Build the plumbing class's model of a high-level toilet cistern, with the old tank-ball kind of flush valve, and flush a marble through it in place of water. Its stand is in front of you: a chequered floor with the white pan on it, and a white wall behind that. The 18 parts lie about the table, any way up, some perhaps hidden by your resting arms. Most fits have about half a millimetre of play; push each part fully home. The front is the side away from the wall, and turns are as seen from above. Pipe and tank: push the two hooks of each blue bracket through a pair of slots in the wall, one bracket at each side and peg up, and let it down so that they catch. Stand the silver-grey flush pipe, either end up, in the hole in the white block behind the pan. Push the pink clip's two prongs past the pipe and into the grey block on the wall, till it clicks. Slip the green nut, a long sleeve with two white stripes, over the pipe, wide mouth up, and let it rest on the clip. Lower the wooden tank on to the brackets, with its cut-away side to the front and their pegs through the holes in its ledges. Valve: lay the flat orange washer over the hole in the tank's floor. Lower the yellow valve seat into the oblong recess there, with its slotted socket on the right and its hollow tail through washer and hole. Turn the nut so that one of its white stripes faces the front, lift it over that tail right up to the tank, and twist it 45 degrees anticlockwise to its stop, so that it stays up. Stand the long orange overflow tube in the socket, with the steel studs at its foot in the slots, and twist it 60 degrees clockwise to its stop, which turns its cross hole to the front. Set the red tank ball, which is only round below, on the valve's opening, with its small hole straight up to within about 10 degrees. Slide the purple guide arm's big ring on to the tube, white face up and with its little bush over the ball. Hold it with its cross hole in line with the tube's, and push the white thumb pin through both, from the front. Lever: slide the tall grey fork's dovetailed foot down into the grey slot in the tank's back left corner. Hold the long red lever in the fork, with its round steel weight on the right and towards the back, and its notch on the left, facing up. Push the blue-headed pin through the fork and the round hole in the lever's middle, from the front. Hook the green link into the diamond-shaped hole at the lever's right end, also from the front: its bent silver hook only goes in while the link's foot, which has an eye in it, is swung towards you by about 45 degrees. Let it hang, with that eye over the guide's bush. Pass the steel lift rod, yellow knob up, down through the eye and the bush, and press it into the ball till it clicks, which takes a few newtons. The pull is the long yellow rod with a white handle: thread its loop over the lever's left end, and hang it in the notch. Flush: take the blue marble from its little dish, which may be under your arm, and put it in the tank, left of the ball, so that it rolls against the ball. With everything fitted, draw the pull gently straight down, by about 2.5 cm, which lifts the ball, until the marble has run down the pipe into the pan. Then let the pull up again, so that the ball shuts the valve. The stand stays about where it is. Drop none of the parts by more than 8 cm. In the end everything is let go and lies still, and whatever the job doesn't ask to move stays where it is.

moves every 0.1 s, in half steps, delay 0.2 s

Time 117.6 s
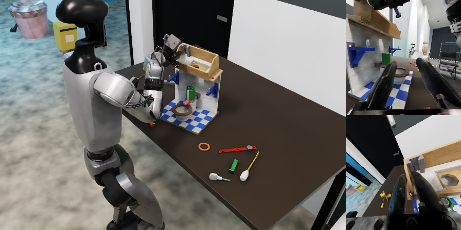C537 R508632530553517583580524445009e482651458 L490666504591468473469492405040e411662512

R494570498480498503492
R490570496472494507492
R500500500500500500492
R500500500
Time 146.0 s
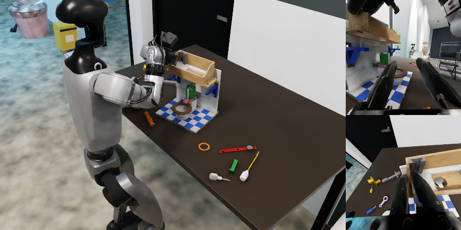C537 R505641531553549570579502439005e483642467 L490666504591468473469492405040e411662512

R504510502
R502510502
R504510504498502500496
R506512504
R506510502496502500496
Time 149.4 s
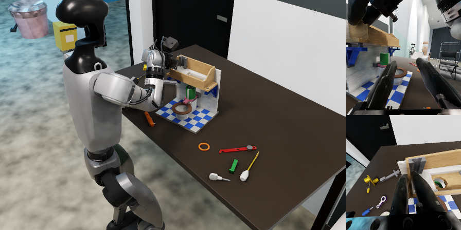C537 R506646532553550569579501439005e483644465 L490666504591468473469492405040e411662512

R498512500
R498514500
R498514500
R500510500
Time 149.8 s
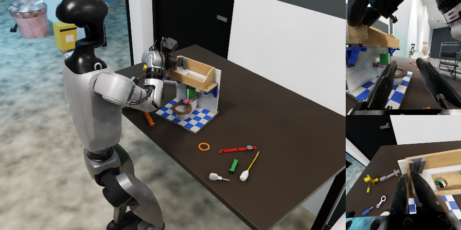C537 R506647533552550569579501439005e483645465 L490666504591468473469492405040e411662512

R500508500
R500506498
R500506498
R500506498
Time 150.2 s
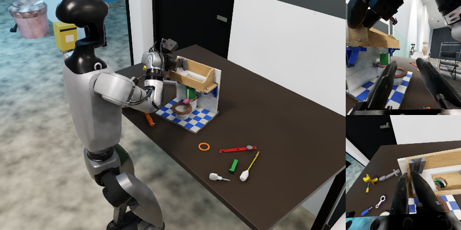C537 R505648533553550569579501439005e483645464 L490666504591468473469492405040e411662512

R500506498
R500504500
R500504500
R500504498
R500504498
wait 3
R504502498
R508502496
R504502496
R504500496
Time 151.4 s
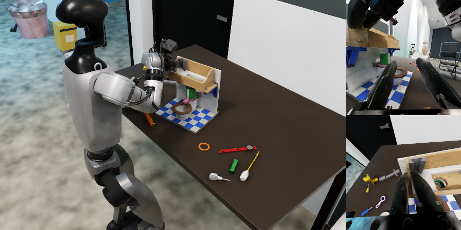C537 R505648533553549569579501439005e483645464 L490666504591468473469492405040e411662512

R504498498
hold
hold
hold
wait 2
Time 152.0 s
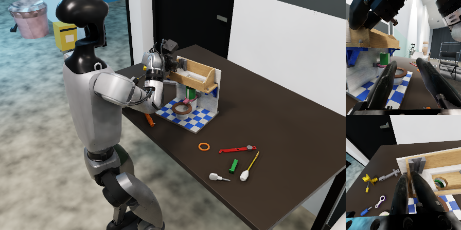C537 R506648532552549569579501439005e483646464 L490666504591468473469492405040e411662512

hold
hold
R500500500502500500530
R500500500502500500530
R498496502502500500521
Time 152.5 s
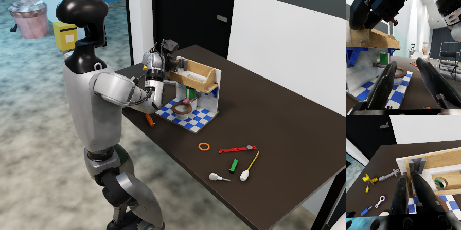C537 R506649532552550569579502439009e483646464 L490666504591468473469492405040e411662512

R496494504
R496494502
R496496502
R498496502
